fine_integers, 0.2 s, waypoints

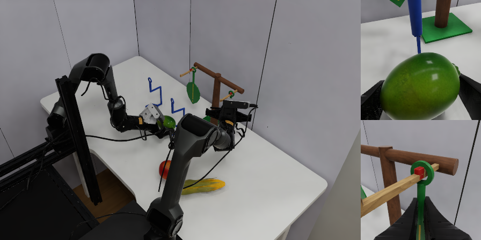R 490 -121 223, 81 58 -6, 58 -81 -1, 8. L 352 96 50, 86 -21 -47, -23 -97 1, 88. Camera -341 -748 1080, 50 54 -68, 74 -68 0
48976,-12095,22307,-19262,-6075,-18118,840,35234,9636,4985,25739,-2894,15391,8775

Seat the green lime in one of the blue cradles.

48847,-12221,22482,-19244,-6121,-18256,0,36702,9175,4478,25805,-3313,15322,5542
